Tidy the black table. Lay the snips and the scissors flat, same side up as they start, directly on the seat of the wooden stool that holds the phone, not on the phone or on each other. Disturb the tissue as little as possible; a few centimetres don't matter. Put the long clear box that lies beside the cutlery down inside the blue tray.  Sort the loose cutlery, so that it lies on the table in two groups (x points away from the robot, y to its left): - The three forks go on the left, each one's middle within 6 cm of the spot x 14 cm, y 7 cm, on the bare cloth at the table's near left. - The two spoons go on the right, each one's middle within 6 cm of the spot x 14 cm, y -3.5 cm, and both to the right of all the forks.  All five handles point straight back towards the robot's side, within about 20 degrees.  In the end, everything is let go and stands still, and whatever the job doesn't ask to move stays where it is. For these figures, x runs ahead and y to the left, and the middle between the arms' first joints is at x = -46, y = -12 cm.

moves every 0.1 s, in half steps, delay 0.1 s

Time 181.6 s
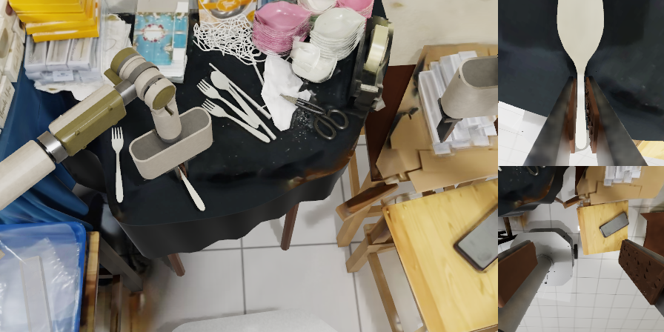C566 R590704356499600500599501512084 L469773367500600500586500551007

L492522541500532500494
L489522539500532500494
L489520535500530500494
L490518529500526500494
L491514523500520500494
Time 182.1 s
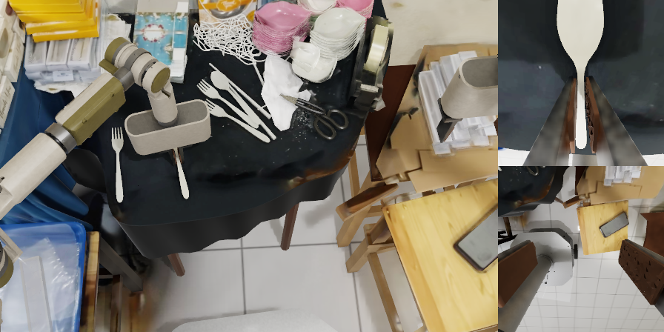C566 R590704356499600500599501512084 L467778378500600500597500523007

L492510517500514500494
L497506510500510500494
L499504504
hold
hold
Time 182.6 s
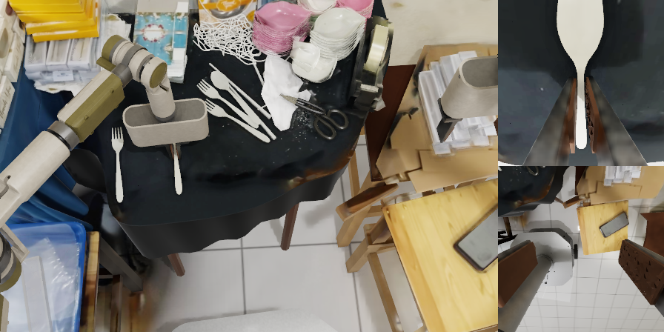C566 R590704356499600500599501512084 L465780381500600500599500513007

hold
hold
L500500500500500502524
L500500500500500502524
L500500500500500500511
hold
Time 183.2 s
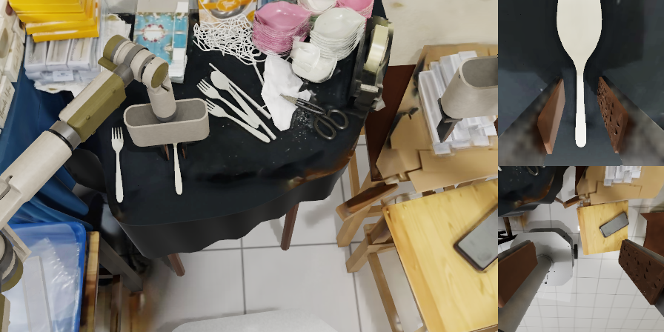C566 R590704356499600500599501512084 L466780381500600500599500513031

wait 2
L500470500
L500440500
L470430480
L441432458
L426432454
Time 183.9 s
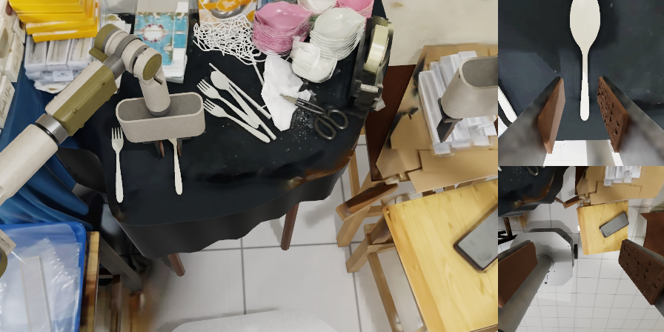C566 R590704356499600500599501512084 L462769377500600500599500512031

L428432454
L428432454
L428432452
L428434452
L430434452
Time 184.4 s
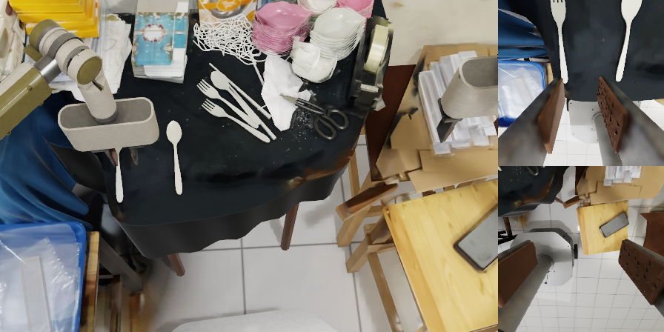C566 R590704356499600500599501512084 L444751364500600500599500512031

L430432452
L430432452
L430434452
L430434452
L457460474
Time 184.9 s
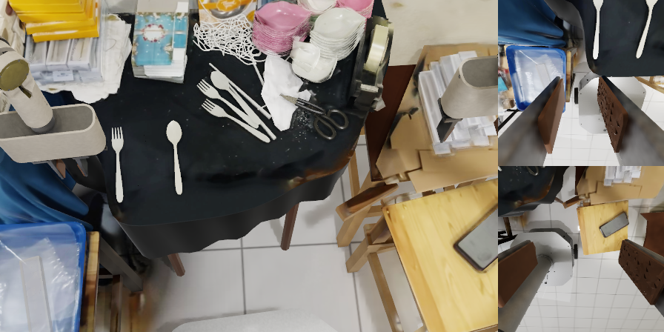C566 R590704356499600500599501512084 L424732349499600500599501513031

L487488494
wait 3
R498502502
R493504509500508502500
R485508518500516502500
R480514528500522502500
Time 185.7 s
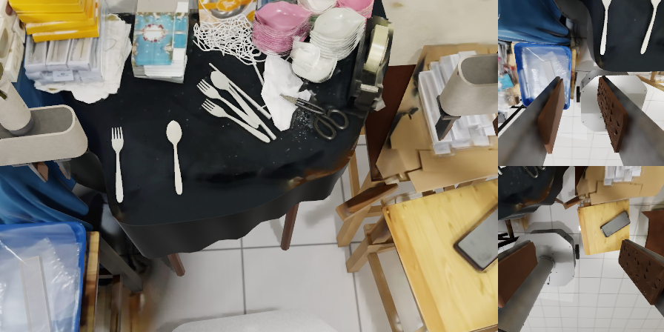C566 R589705357498600500600502507084 L422730348499600500599500513031

R473520535499528504500
R466526540497532506500
R462532545497538506500
R457536551497544506500
R454542554497546506500
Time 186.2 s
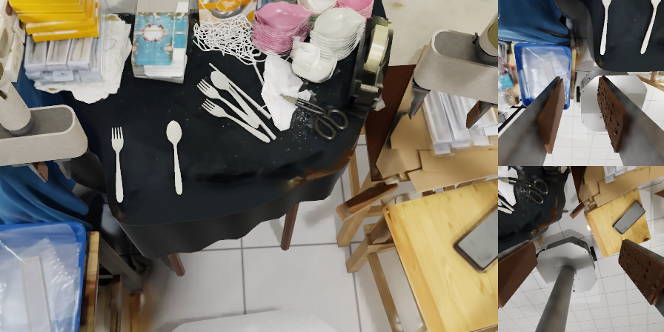C566 R580711368494600500597506475084 L422730348499600500599500513031

R452550558495548505500
R448556559495552505500
R446560559495554505500
R446566557493554507500
R446570555493556507500
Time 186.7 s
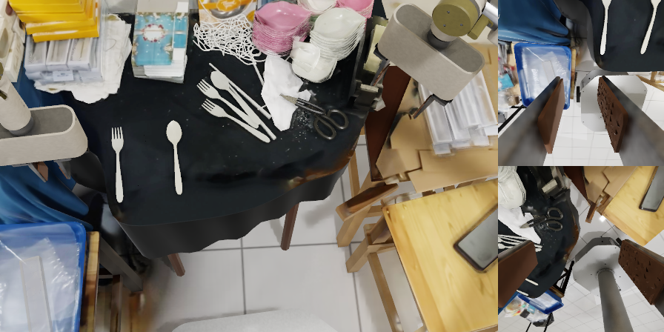C566 R567725384488599502572510432084 L422730348499600500599500513031

R447574551493556505500
R447576547493554505500
R448578543493552505500
R450578538493552505500
R453576532491548505500
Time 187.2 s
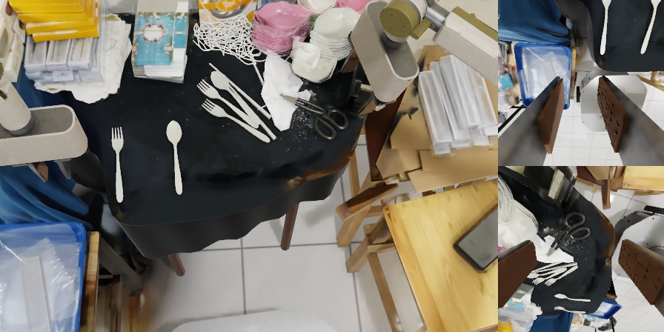C566 R553744398483599504526508404084 L422730348499600500599500513031

R456574528491544505500
R458570525494542503500
R465564519495538503500
R470558514495534503500
R474548511495528503500
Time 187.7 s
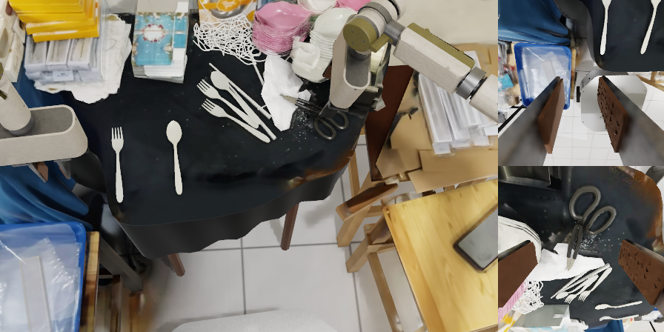C566 R543761405481598506485503401084 L422730348499600500599500513031

R479538507496522501500
R485528504496516501500
R490518503498508502500
R496508501
hold
